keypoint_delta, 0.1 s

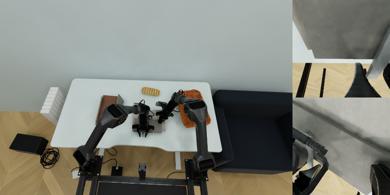R 111 1078 463, -42 82 -39, 84 52 18, 0. L -9 1088 367, -3 90 -43, 100 1 -5, 31. Camera 1138, 1 85 52, 100 -1 0

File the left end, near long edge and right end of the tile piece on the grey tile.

R500501500502504503502503503 L501499501506501503497502504
